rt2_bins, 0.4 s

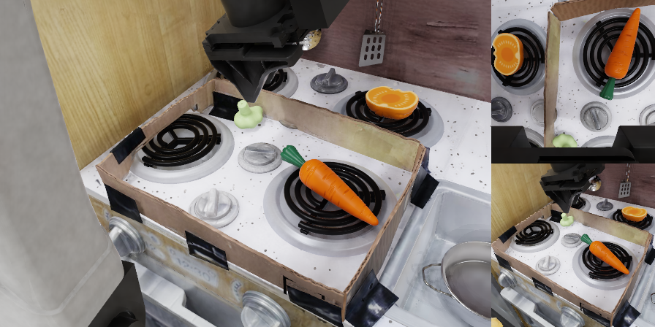R 336 82 86, 20 -24 -95, -98 0 -20, 30. Camera -20 -160 340, 61 45 -65, 55 -83 -7

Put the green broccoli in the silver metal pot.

0 131 148 125 126 130 128 151
